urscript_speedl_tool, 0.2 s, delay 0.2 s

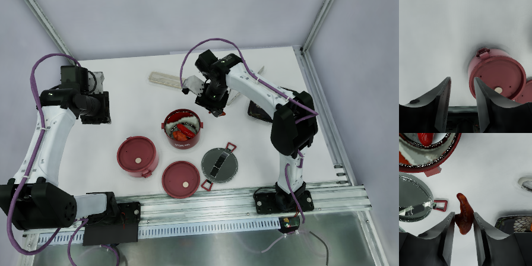R 48 743 478, -22 97 9, 31 -1 95, 27. L -338 688 413, -2 88 48, 100 0 5, 34. Camera 888, -2 89 46, 100 2 0

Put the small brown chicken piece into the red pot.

speedl(in_tool([0.159, -0.153, 0.040, -0.02, 0.15, 0.35]), a=5) # right
rq_move(252) # right
speedl(in_tool([0.000, 0.000, 0.000, 0.00, 0.00, 0.00]), a=5) # left
rq_move(160) # left
